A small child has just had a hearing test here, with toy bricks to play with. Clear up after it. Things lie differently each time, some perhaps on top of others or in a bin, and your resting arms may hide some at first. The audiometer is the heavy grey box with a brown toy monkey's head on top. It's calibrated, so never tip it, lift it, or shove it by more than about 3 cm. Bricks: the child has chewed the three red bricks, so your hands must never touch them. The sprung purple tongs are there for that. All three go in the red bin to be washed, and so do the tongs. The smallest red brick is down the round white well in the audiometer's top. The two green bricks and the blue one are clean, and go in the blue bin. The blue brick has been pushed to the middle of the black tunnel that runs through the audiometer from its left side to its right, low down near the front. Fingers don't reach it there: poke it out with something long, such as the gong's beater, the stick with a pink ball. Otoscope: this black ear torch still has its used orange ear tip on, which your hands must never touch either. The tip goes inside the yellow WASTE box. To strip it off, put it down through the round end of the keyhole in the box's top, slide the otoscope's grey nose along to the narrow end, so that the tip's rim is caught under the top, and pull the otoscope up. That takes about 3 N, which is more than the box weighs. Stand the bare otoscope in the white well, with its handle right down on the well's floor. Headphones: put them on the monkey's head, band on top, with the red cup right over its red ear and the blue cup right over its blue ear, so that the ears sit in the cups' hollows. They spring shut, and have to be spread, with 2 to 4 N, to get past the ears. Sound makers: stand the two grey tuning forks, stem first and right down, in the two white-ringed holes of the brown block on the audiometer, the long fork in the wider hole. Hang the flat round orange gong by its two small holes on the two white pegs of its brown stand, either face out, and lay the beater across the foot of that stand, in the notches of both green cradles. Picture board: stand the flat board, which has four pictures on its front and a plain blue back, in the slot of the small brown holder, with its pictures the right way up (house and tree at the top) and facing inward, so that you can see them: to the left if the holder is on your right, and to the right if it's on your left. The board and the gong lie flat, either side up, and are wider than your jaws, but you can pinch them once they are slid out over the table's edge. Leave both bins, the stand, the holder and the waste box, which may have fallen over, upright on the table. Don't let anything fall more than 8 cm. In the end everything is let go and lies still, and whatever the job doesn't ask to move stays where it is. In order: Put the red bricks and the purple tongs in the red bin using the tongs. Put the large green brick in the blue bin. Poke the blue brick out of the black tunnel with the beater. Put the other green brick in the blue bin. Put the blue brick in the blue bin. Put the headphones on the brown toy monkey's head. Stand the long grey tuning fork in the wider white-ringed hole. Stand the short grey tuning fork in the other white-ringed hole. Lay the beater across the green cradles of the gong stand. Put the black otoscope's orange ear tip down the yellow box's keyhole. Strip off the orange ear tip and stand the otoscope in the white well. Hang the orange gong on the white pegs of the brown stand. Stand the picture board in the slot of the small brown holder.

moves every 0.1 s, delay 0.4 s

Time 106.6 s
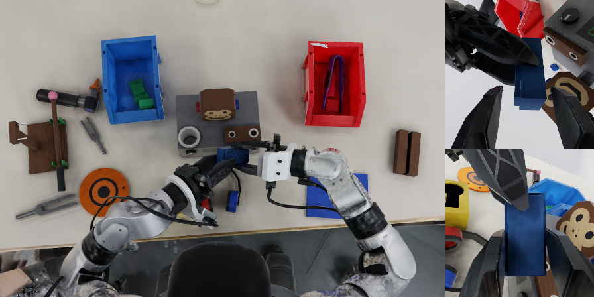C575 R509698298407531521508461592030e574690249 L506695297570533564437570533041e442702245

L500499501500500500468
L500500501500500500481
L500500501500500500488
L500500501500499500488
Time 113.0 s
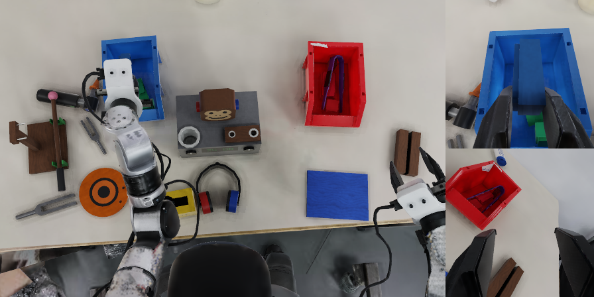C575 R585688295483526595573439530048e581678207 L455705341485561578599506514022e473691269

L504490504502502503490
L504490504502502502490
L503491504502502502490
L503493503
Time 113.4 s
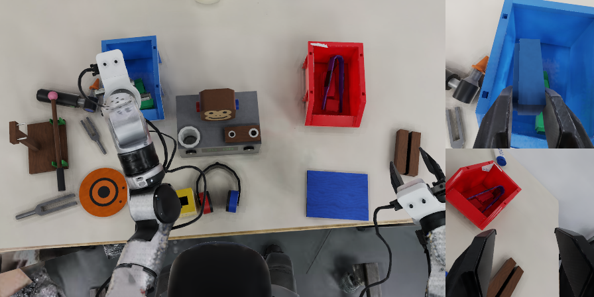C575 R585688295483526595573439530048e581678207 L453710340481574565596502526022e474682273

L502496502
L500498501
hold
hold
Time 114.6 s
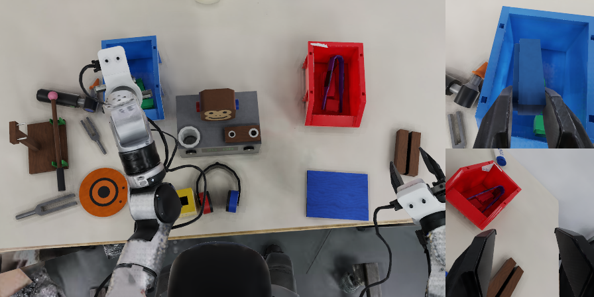C575 R585688295483526595573439530048e581678207 L454708341480572566597504524022e474682273

L498529508
L499521504
L501512501
L501504500500499500514
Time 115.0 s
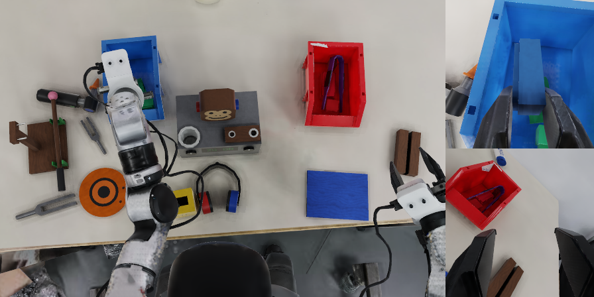C575 R585688295483526595573439530048e581678207 L453716344480572567597504524022e473683273

L501504499499499500512
L500503499500499500508
L501502499
hold
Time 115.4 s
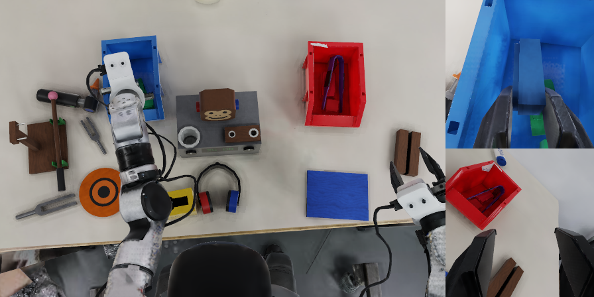C575 R585688295483526595573439530048e580678207 L452721346480572567597504524023e470683273

hold
hold
hold
L501489496
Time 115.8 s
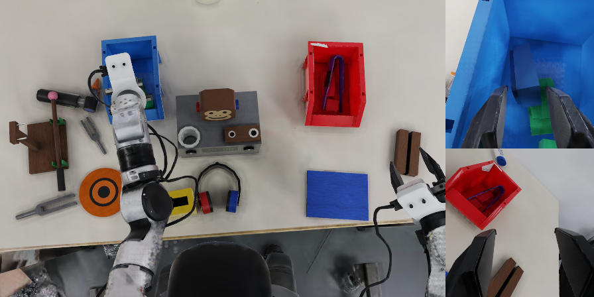C575 R585688295483526595573439530048e580678207 L452722345480572567597505524033e471683273

L502476493
L500467491
L499464490
L500474494
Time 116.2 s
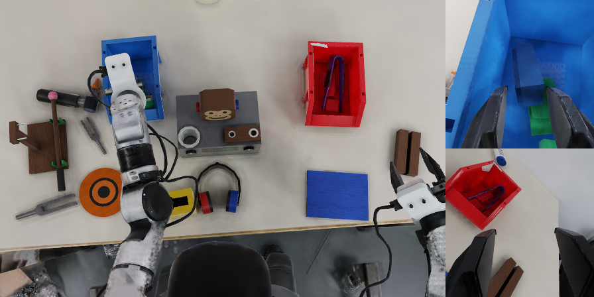C575 R585688295483526595573439530048e580678207 L453722345480572567597504525033e471683273

L500486498
L500495500
L500496501
L500496501
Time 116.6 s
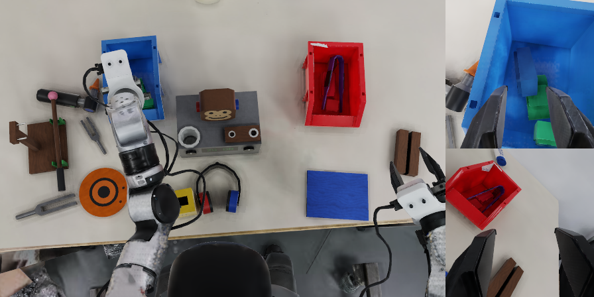C575 R585688295483526595573439530048e580678207 L453713342481572566597503525033e474683273

L500496501
L500496501
L500497501
hold
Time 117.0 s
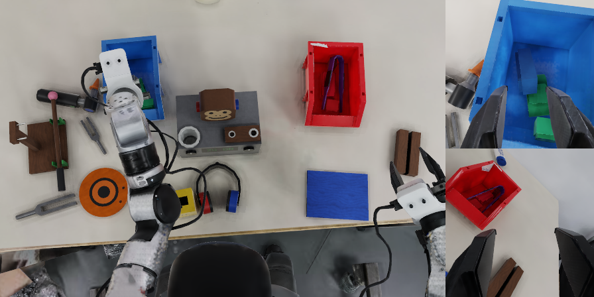C575 R585688295483526595573439530048e580678207 L453711342480572566597503525033e474682273

hold
hold
R484507501499489490500 L482493485512507506500
R468513502499477480500 L465485469524513513500
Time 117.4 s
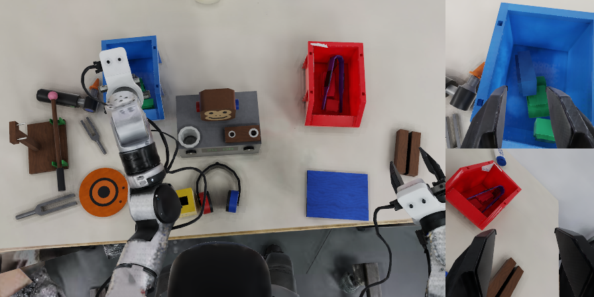C575 R585688295483526595573439530048e581678207 L453710342480572567597504525033e474684272

R456519502498468473500 L457472455531520520500
R454523500497466472500 L467459455531527522500
R455524499497466472475 L474457453526530523500
R456524498498467472475 L476460449522530522500
R457525497498467471486 L471463444516526522500
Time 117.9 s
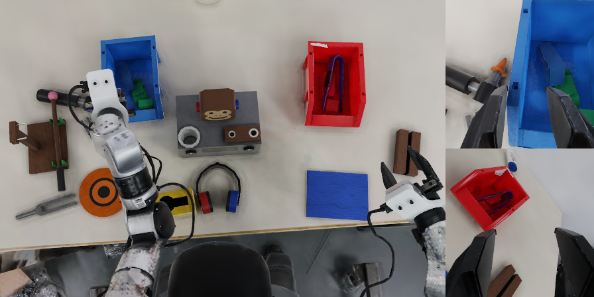C575 R579689295472529592558429540048e581677209 L443712334480561577598510518033e469696264

R458525497498467471500 L469465441513524521500
R459525496499468471500 L468465439509521520500
R461526495500468472500 L467467436507519519500
R461527494500468472500 L476478456504510512500
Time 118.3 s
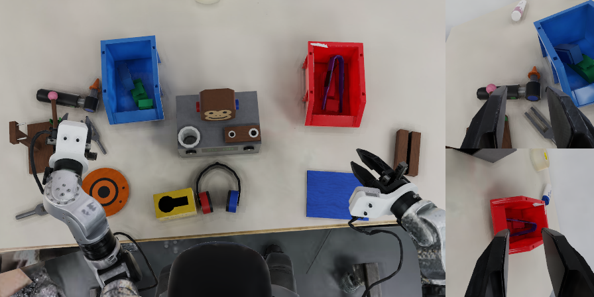C575 R563695296451544576510417555025e584675217 L433701317497535594593535489033e453709243

R462529492500468471500 L485487476504503505500
R463531491500469471500 L492496491
R465534488500469470500 L491499493e495496488
R466531489502469469500 L491500494e495496488
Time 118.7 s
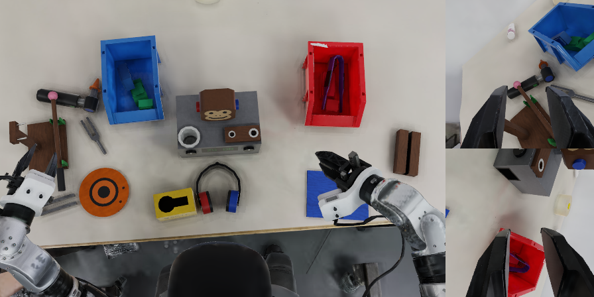C575 R548700297444560556459420545024e585671229 L424691298517528594576558469033e442706229

R468529491503468468500 L493500494
R469527492505468468500 L495499497
R470526493507468469500 L495499497
R473524494508470469500 L497500498
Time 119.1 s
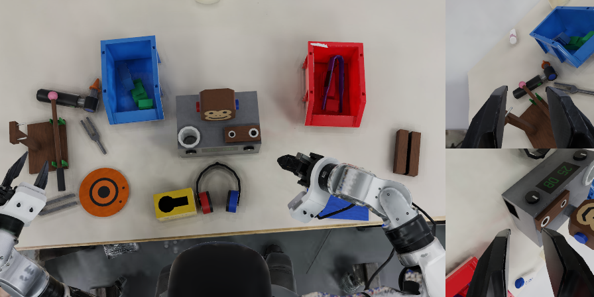C575 R532706296448576539423438516024e582673243 L422689295518527595573560469033e440705226

R472522496510469469500 L498500499
R485516498506481478500
R499510500503492487500
R506505500501499494500
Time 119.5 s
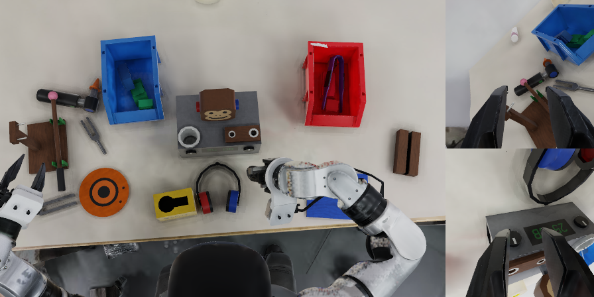C575 R518713294463588529408469477024e572679258 L421689294517526595574560470033e439705225

hold
hold
hold
hold
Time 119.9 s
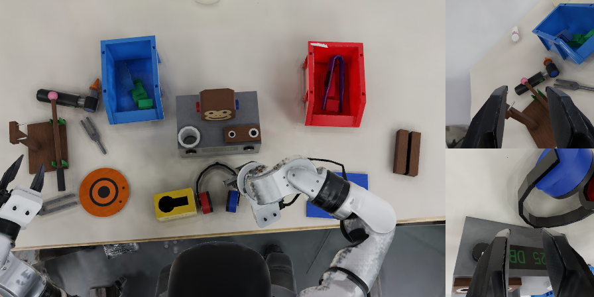C575 R512718293476593528411490456024e564679266 L421689294517526595574560470033e439705224

hold
hold
hold
R498510504
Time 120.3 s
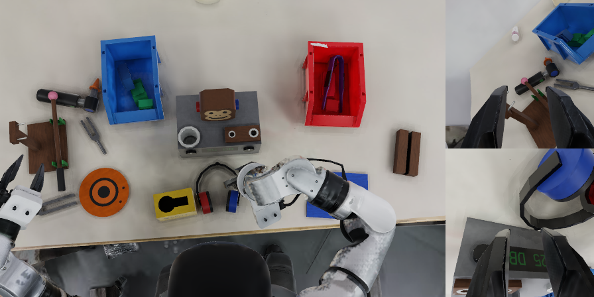C575 R513718292477593528411492456024e564679266 L421689294517526595574560470033e439704224

R496521507500499501500
R497525507
R499523506
R498520504
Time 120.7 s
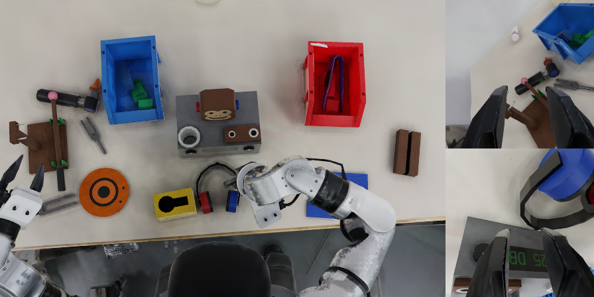C575 R512719293478593529411492455024e563679266 L421689294517526595574560470033e439704224

R498519503
R500513502
R501506501
R500503500499501500476
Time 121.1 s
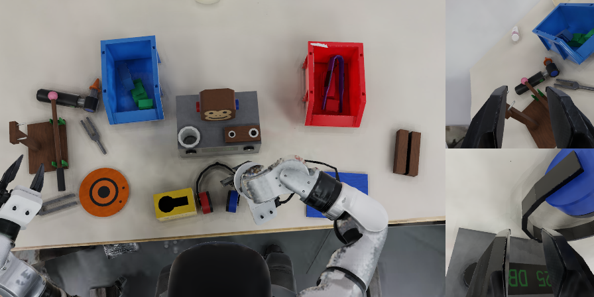C575 R511726295476593529411492454024e562683266 L421689294517526595574560470033e439704224

R500502499499500500476
R500502499499500500489
hold
hold
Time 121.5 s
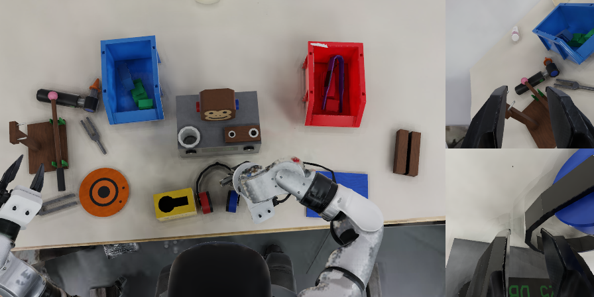C575 R511729296477593529411492455018e560685266 L421689294517526595574560470033e439704224

hold
R501489499
R501476499
R498466498
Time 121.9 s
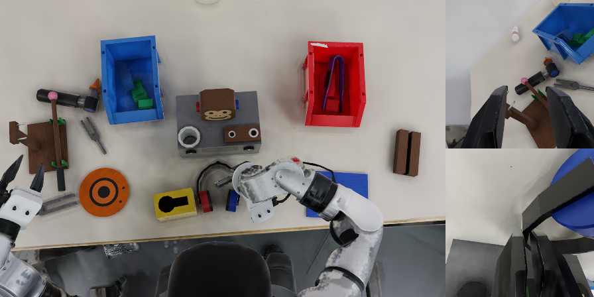C575 R511730296477593529411492455004e560685266 L421689294517526595574560470033e439704224

R496462498
R496474498
R497486498
R497494499
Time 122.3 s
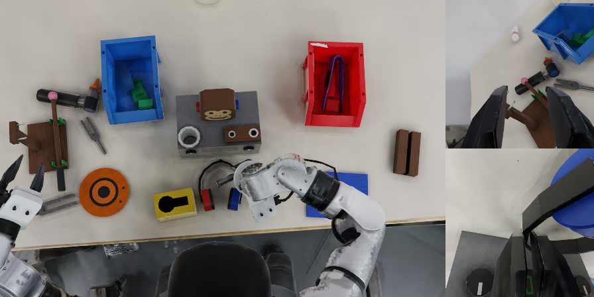C575 R512726296479593529411494455005e561682267 L421689294517526595574560470033e439704224

R497494501
R497494502
R497494502
R498495502
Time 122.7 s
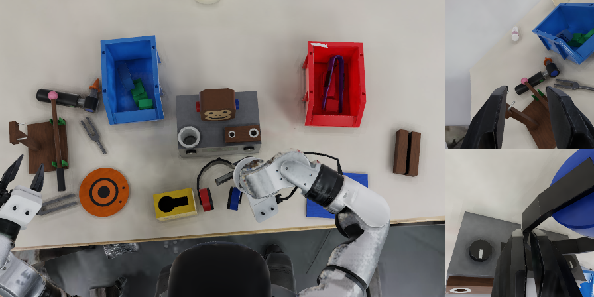C575 R511719295479594528411493454005e561678268 L421689294517526595574560470033e439704224

R499497501
hold
hold
hold
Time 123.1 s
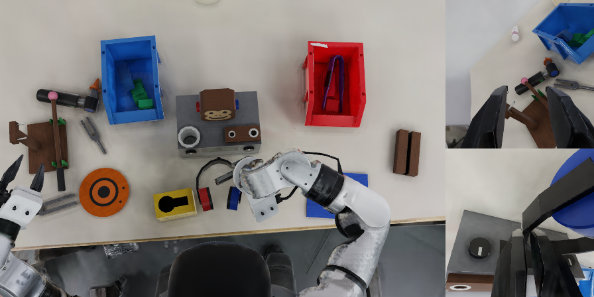C575 R511718295478593528411493454005e561678268 L421689294517526595574560470033e439704224

hold
R501488497510491502496 L521503494499511491500
R503476493519481503496 L541505489498522482500
R498470497529476502496 L555505485494528475527
R490470503533477501496 L558503484491528473527e498497487
R484470511535479500496 L559505484485525472515e494493485
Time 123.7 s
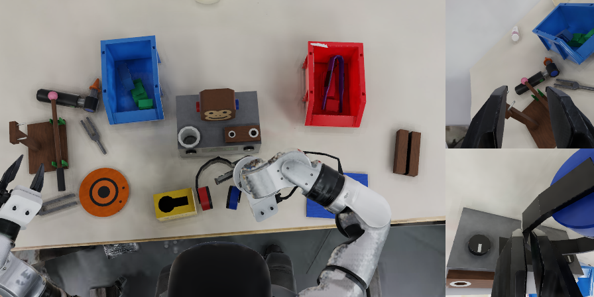C575 R511717295476593529412492454005e562678268 L421689294518526595574559469033e439705224

R483470516536481499496 L560505486480523471500
R480468518534480497496 L560505488476519472500
R477467518533479495496 L559508488471517475500
R471464515531476495496 L560512488468515479500e494495512
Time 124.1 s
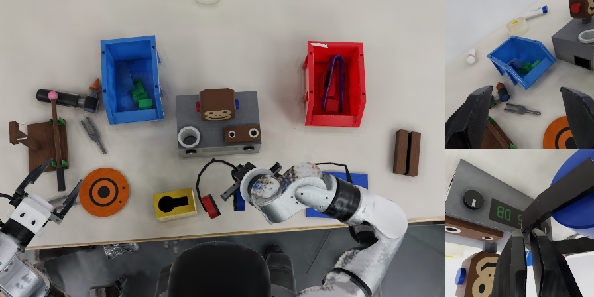C575 R509707294463579549427507432005e566677265 L438691289551524582575534443059e440705222

R466463511529474495496 L560514489465515481500e496497520
R478475508519483497496 L561517488463515484500
R491491505509494497496 L561519487462516487500
R499502502 L540516489474511493500
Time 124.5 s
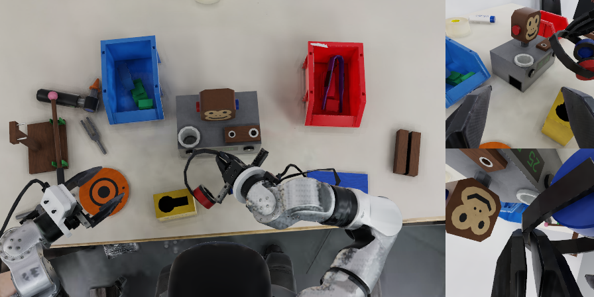C575 R501696299448557563447537423005e565677266 L458693285575524562565491425060e438703222

R501503502e502495500 L520511490486507496500
R502504502e503495499 L505505496495502499500
R500503502 L503500499
R500503502
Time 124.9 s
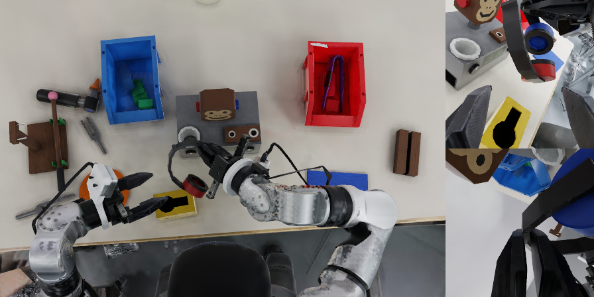C575 R494688300437546563463553424005e562674268 L478697282588529538548451427060e438703232

R501501502 L501499500
R501501502 L501499501
hold
hold
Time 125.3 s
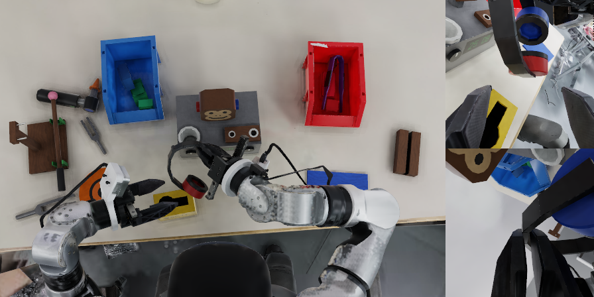C575 R493688300437546563464554424005e562673269 L481699280589531532545444430060e439703234

hold
hold
L508504501501500499500
L516508503502499499500
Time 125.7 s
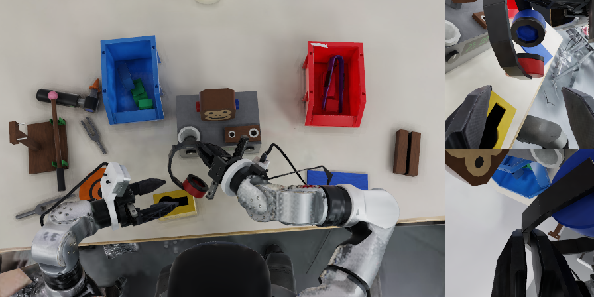C575 R493689301438546563464554424005e562673269 L481698280590531532544444430060e439704234

L520510505503499499500
L517509505
L512506504e499500496
L510505504e496498497
L511502502
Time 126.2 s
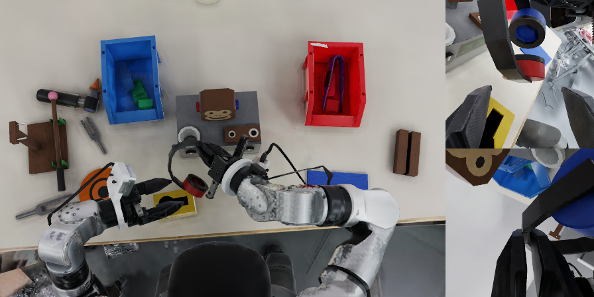C575 R494688301438546563464554424005e562673269 L484700281590528533543443430060e441705234

L511502503
L507501501
L506501502e494496497
L506501503e493495498
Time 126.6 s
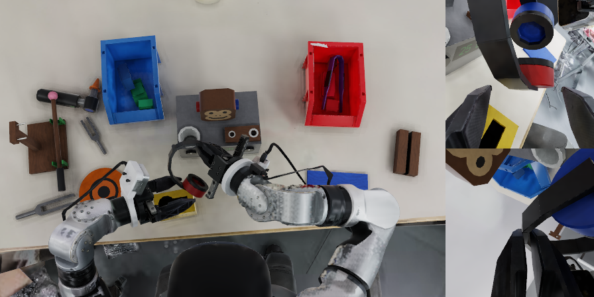C575 R494688301438546563464554424005e562673269 L489703283589529534545445429060e443706234

L509500502
L508500502
L505500501
L502499501
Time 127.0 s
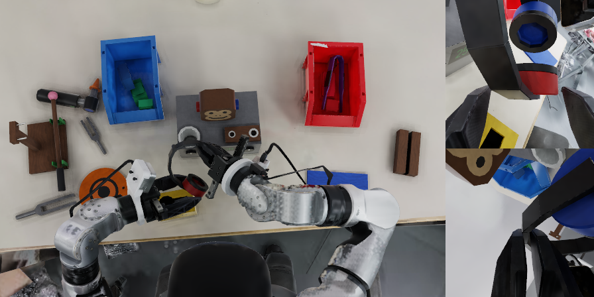C575 R494688301438546563464555424005e562673269 L491704283589530534545445429060e443707234

L501499501501500500470e496498498
L500499501501500500470e496498498
L501498500501500499483
L501499500501500500486
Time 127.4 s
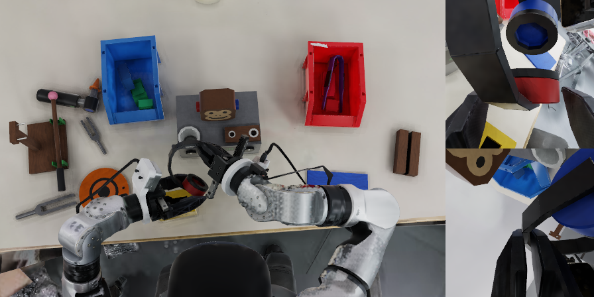C575 R494688301438546563464555424005e562673269 L493704284590529533544445429060e442706234

L500499500501500500486
L500499500501500500486
hold
hold
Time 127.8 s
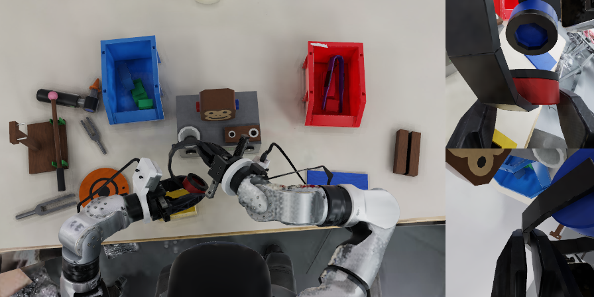C575 R494688301438546564463555425005e562673269 L493704284590529533544445429046e442706234

hold
hold
R500500499500500500520
R500500499500499500520
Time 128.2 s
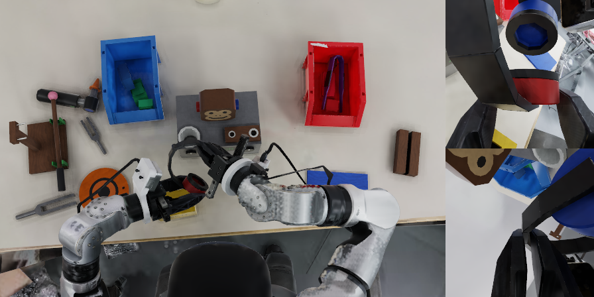C575 R494688301438546563463555425005e562673269 L493704284590529533544445429046e442706234

R500501500499500500514
R500500500
R500500501
hold
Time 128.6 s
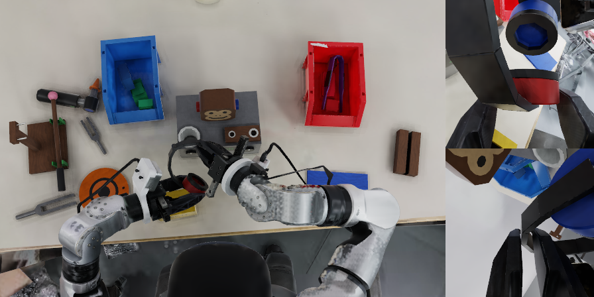C575 R494688301438546563463555425015e562673269 L493704284590529534544445429046e442706234

hold
R506495494
R510492490
R512490487
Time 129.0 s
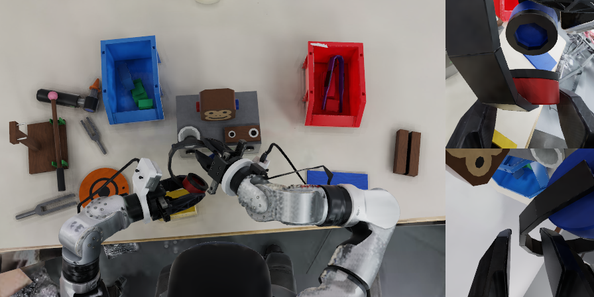C575 R494688301438546563464554424023e563673269 L493704284590528534544446429046e442706234

R507494490
R506496491
R506497492
R506497493
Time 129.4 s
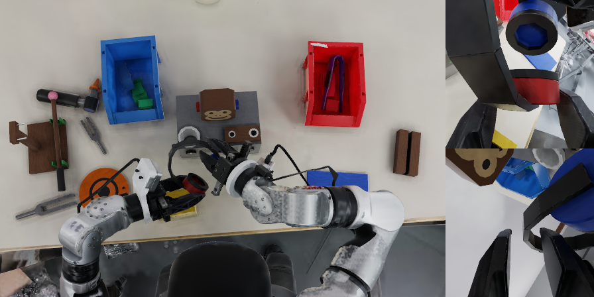C575 R496687299438546564463554425023e564672268 L493704284590528534544445429046e442706234

R505497493
R506497493e508493494
R506496494e509493493
R504496494
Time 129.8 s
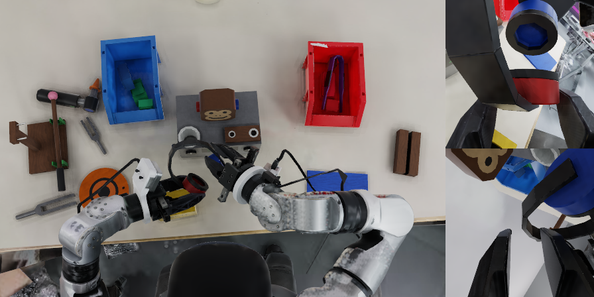C575 R498685297438546563463554425023e567670266 L493704284590529533544445429046e442706234

R501499495
R501499497
R500499499
hold
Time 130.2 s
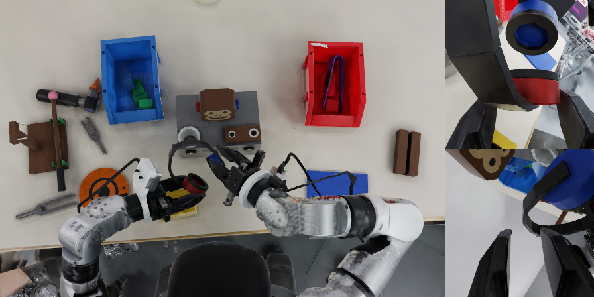C575 R500684295438546564463554425023e569668264 L493704284590529533544445429046e442706234

hold
hold
R505501494490505510500 L502496511511505509490
R509503489479511519500 L503492522521511518490
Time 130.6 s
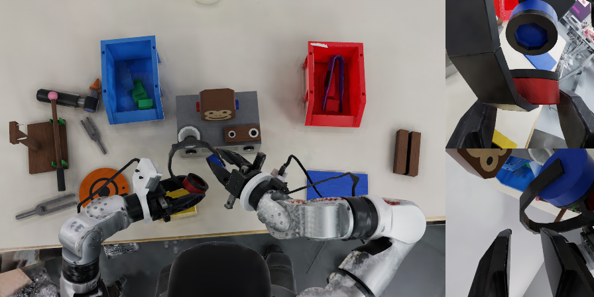C575 R501683294438546563464554424023e570668264 L493704284590529533544445429046e441705234

R512502489472516524500 L504490530529515524490
R510498491472517525500 L505492531529516525490
R511497496471519524500 L505493531529516525490
R513497500471521524500 L504492531529516525490
R513497503470522524538 L503493530529515526490
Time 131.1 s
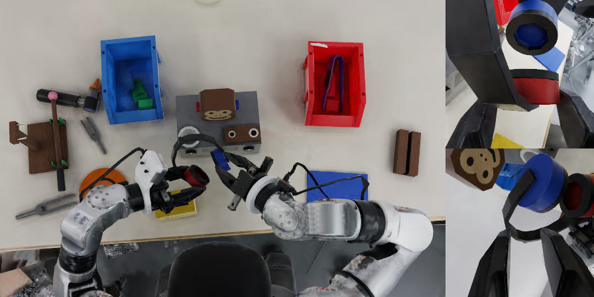C575 R503684292438548562451537421023e573669260 L494702289588536531543464417046e439701240

R514497504470522523538e507505488 L503492531530515526490
R514496506470522523525e505504490 L501495521519509517490
R515497507470523523506 L498499512509503508490
R515497507469523522500 L497499505503500502490
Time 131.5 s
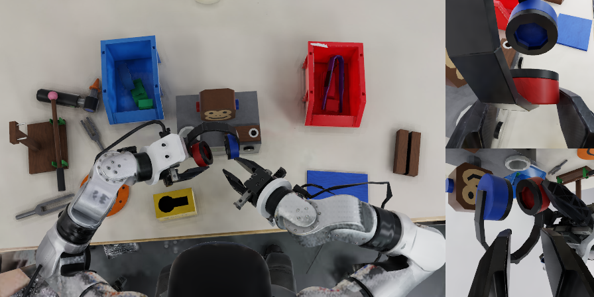C575 R508684291438551560428495431029e577669254 L496698299581551528527508404046e436690252

R515498507469523522500 L498495505503499500490
R515498508469522523500 L498495505
R516500508469522523500 L498494505503498500490
R514499509469522522500 L498494504
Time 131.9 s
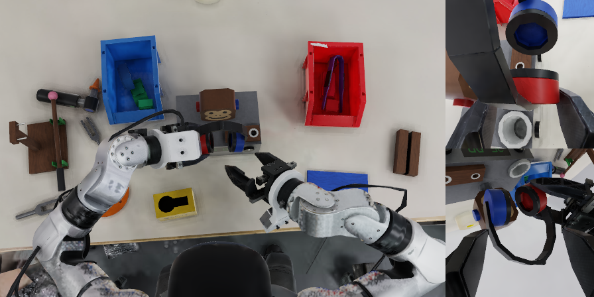C575 R513683293441557557420455461061e580670250 L496698304574561528512530405046e437684258

R513500508468522522500 L499495503
R510502509468521522500 L500497502
R508503509468520523500 L501498501
R505506510467520522500
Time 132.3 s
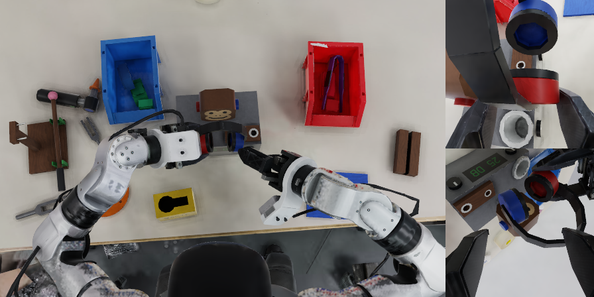C575 R518683296440562552430429504061e581670248 L496698305573561529512531406046e437684258

R502508510466519522500
R497511509464518521500
R494514508463516520500
R488514506462515519500
